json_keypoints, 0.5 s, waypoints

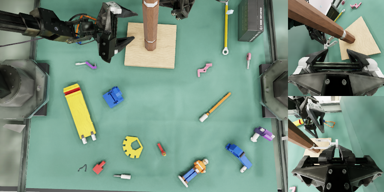R 283 -17 106, 7 83 -55, 100 -9 0, 10. L 194 68 97, 31 -85 -43, -64 16 -75, 74. Camera -154 8 795, 17 3 -98, 1 -100 -3
{"right": {"points": [274.5, -117.3, 171.8, 267.9, -15.9, 106.3, 298.1, -18.4, 106.2]}, "left": {"points": [156.9, 169.4, 149.4, 163.7, 75.0, 62.0, 223.4, 60.4, 132.7]}}

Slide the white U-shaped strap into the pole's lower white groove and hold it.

{"right": {"points": [268.0, -116.2, 167.7, 265.0, -15.8, 101.3, 285.4, -17.4, 101.1]}, "left": {"points": [156.8, 169.4, 149.4, 163.7, 75.2, 61.9, 223.3, 60.4, 132.6]}}
